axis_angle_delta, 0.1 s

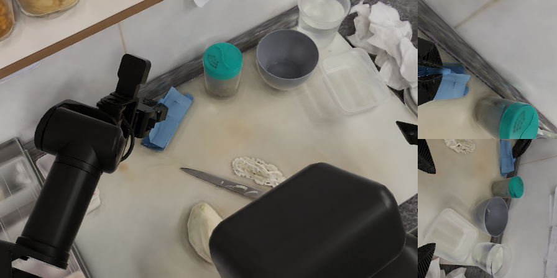R 265 -454 190, 75 28 -60, 36 -93 3, 95. L 576 -72 72, 38 -54 -75, -82 -58 0, 9. Camera 27 129 1066, 38 -23 -90, -52 -85 0

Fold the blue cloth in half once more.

left position: -0.5 0.3 -1.0; rotation: 0.76 0.65 0.03 1.3; gripper: 0.0
